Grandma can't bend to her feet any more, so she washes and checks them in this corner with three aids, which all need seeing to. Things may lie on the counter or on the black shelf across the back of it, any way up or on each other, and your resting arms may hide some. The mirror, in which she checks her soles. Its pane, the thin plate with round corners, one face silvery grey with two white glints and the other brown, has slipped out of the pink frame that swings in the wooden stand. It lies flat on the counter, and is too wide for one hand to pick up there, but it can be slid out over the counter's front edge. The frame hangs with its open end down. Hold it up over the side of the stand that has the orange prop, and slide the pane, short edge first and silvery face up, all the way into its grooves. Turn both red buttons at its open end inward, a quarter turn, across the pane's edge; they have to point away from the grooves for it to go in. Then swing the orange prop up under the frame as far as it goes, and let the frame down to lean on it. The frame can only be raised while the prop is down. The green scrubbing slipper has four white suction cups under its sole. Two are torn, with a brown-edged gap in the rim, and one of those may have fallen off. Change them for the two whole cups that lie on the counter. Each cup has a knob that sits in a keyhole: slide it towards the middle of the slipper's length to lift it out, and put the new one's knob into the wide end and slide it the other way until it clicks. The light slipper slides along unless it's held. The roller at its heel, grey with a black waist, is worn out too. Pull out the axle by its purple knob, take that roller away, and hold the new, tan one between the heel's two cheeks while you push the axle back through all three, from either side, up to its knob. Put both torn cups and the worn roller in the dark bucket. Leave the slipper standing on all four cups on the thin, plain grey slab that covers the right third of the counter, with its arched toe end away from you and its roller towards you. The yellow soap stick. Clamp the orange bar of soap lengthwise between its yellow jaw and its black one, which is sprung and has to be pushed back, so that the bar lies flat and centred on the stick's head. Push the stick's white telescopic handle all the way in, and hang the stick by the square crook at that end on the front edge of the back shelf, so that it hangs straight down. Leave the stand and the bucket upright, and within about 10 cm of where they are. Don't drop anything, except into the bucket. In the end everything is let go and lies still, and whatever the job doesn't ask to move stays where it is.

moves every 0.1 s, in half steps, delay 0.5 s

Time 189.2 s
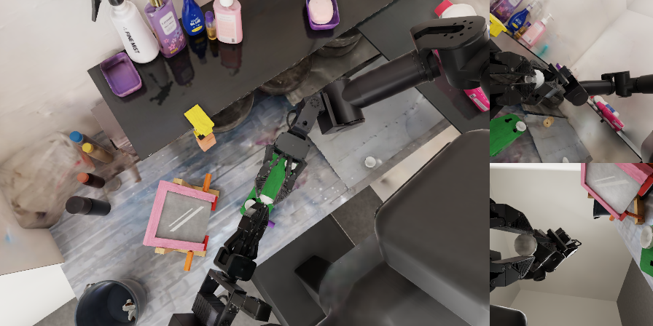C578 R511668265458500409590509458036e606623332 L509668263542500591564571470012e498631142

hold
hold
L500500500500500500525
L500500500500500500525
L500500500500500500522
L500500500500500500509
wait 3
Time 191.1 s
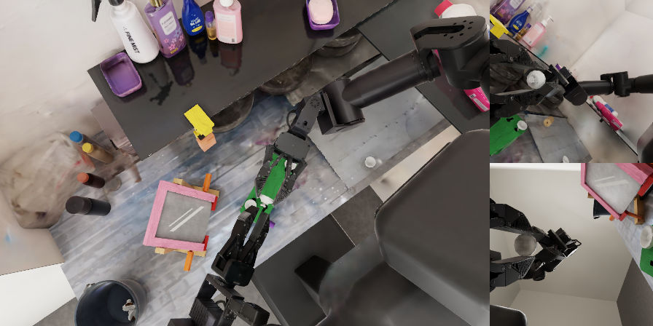C578 R511668265458500409590509458036e606623332 L508668259543500591564571470035e498629141

L488464469500500500540
L501492486498502500540
L503500496498500500529
L502500500500500500518
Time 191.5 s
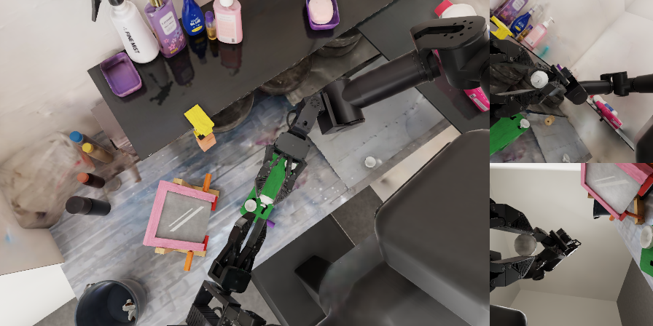C578 R511668265458500409590509458036e606623332 L506667256542500591564571470039e497627139

L502500500500500500507
hold
hold
hold
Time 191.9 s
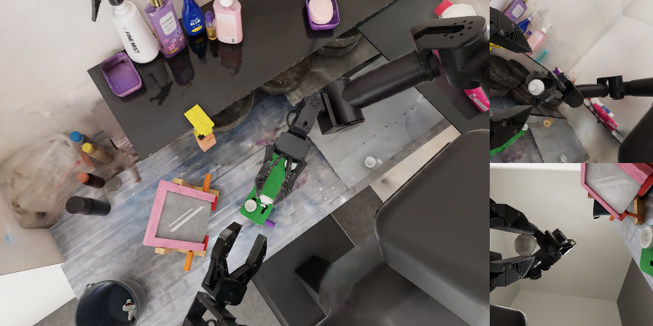C578 R511668265458500409590509458036e606623332 L504662252542500591564571470090e497622136

L495510503496498499500e502502500
L481538514488492500500e509512504
L466574528477486495500e520526510
L456606534466482489500e531542519
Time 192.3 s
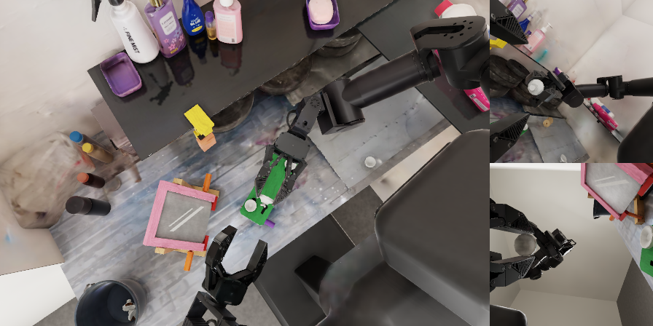C578 R511668265458500409590509458036e606623332 L504662252542500591564571470103e497622136

L460626535459482479500e535552528
L475634534457484471500e538558534
L498630530459488463500e538560541
L525616526462494455500e538558545
L546594524467500452500e533552546
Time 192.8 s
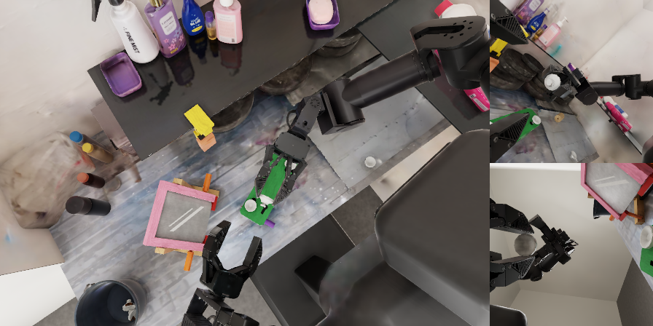C578 R511668265458500409590509458036e606623332 L500673255537511592568565465103e499625138

L556568524474502456500e528544543
L550540523483504464500e521534535
L536520516492504478500e512522523
L512506511498500491500e504510511
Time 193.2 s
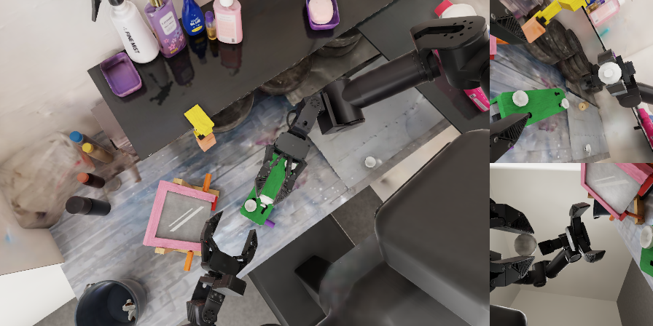C578 R511668265458500409590509458036e606623332 L497701260534533588583535455103e507635144

L504502503
hold
hold
hold
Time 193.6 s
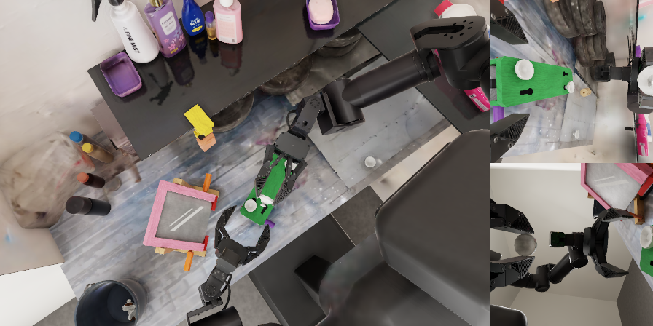C578 R511668265458500409590509458036e606623332 L507714263546537581587502450103e512643151

L504520509e499512516
L515558526e497534544
L520568533e497540554
L509536524e497524534
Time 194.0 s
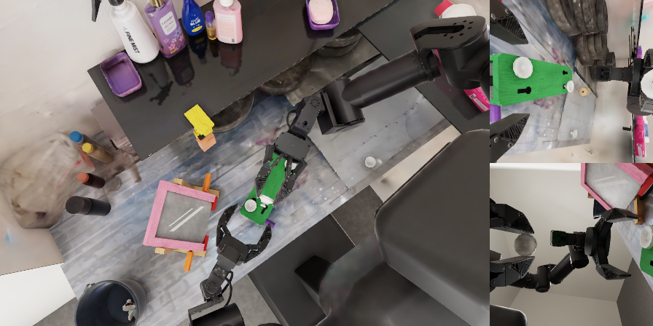C578 R511668265458500409590509458036e606623332 L508715264546536581587500450103e512644153

L498508512
L497500504
hold
hold
R497488504497508495490 L498502500500500500460
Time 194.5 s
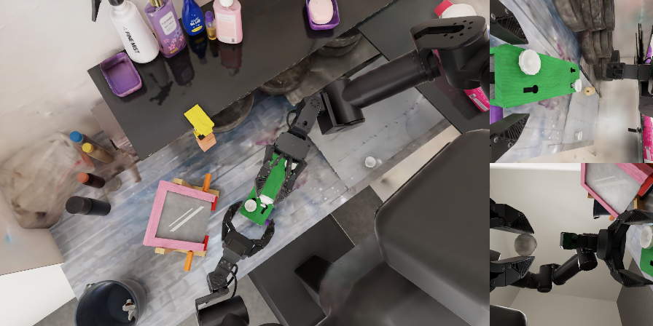C578 R511668265458500409590509458036e606623332 L511724267547536581587499450103e512649158

R494478509493514492490 L498502500500500500460
R496470509494514491490 L500500500500500500460
R494472509494516491490 L500500500500500500460
R496468509494516491490 L500500500500500500460e486498497
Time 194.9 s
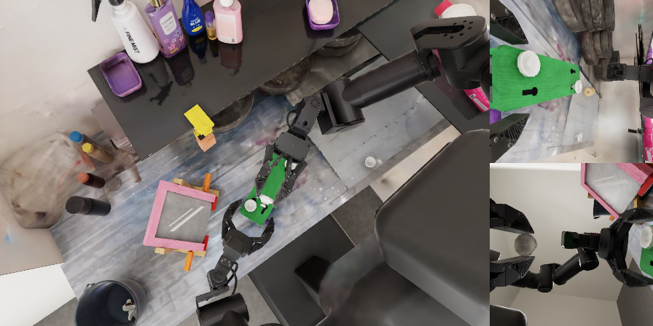C578 R511668265458500409590509458036e607623332 L511724268547536581587500450103e512649160

R498472508494516491490 L500500500500500500460e484498497
R496470507496516491490
R496470507494514491490
R496468509494514491490
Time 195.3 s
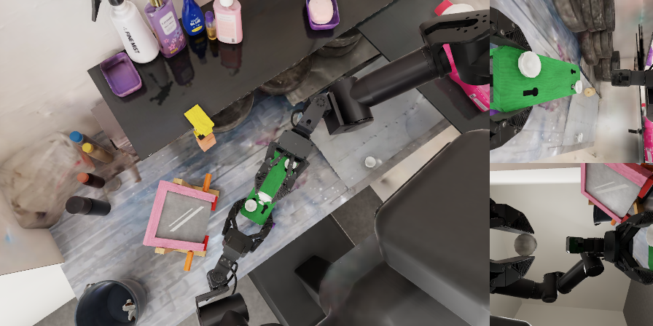C578 R509664266449499414586502449036e611620333 L511724268546536581587499450084e512649160

R494470509494516491490
R494470509494516491490
R496470507494514491490
R496470507496516491490
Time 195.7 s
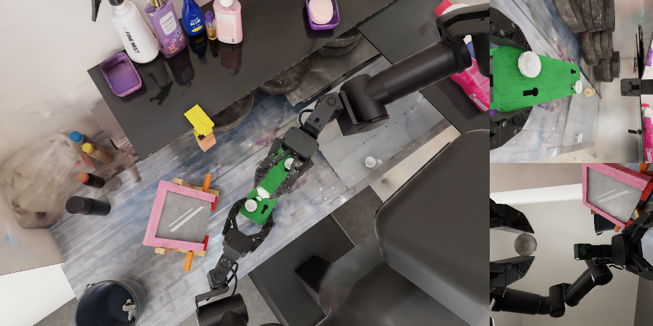C578 R508658268439500421579494439036e618615334 L511724268546536581587499451084e510649159

R496470507496516491490
R496468507493514492490
R496468509493514492490
R494470509494516491490
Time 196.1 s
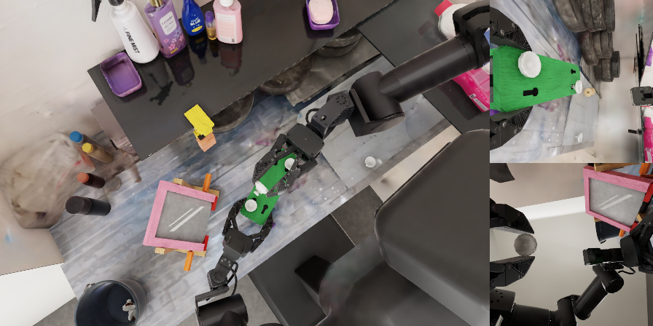C578 R507653270430501428571485431036e624611334 L511724268546536581587499450084e510649159

R494470507496516491490
R494468507495516493490
R494466509493516492490
R494468507494514491490 Le490498498
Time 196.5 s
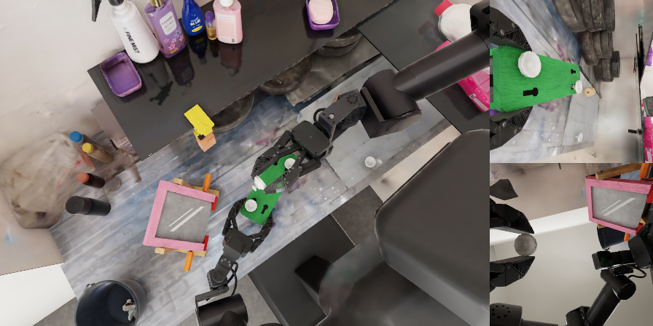C578 R506647272423503437561477424036e629607334 L511724268546536581587499450084e510649159

R494466507496514491490 Le490498498
R494466509495516493490
R496468507495514493490
R499480504497508495490
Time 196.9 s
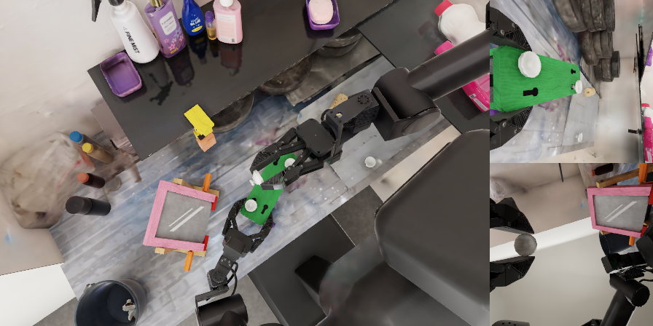C578 R504642274416506447549470419036e634604333 L511724268546536581587499450084e510649159

R497478504498508498490
R494480507497510493490
R495476503497510493490
R497476505497510495490
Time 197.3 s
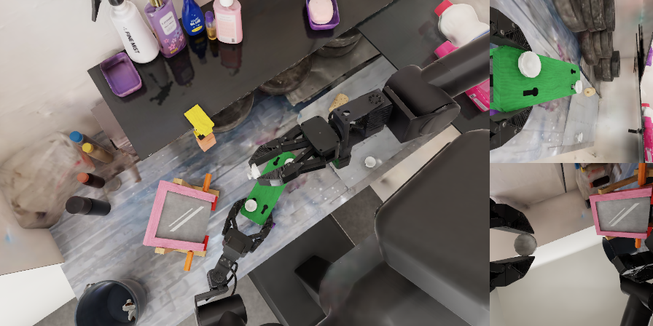C578 R503636276411510456537463415036e637601333 L511724268547536581587499450084e509649159

R497478504496508497490
R497482504498508498490
R498486502498506498490
R498486502498504498490
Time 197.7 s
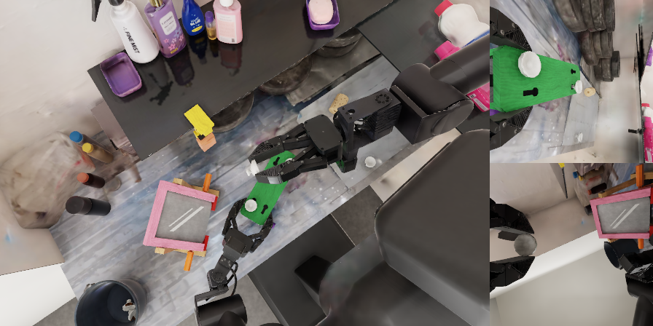C578 R502632277408514463528459413036e638598332 L511724268547536581587499450084e509649159

R497488504498504498490
R497486504498506498490
R500488502498506498490
R500488500498504498490
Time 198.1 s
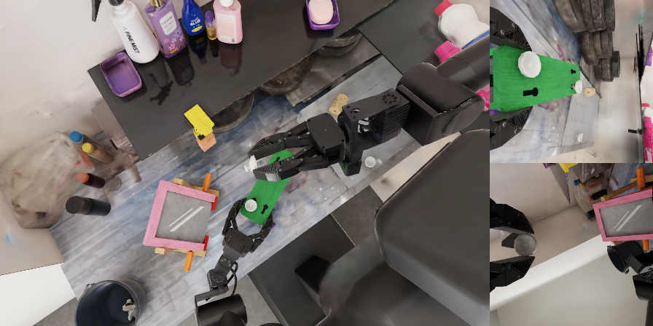C578 R502630278406515468522456413036e638597332 L511724268547536581587499450084e509649159

R498490502
R498490502500502498490
R498492502
R498490500500502500490
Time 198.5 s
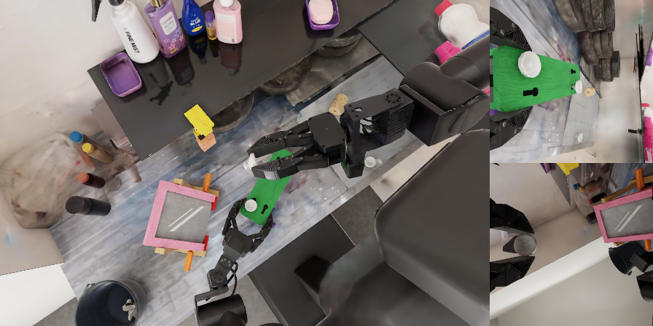C578 R501628279406517472518454413036e638596333 L511724268547536581587499450084e509649159

R498492500500504500490
R498490498498502500490
R498490498498502500490
R498490502
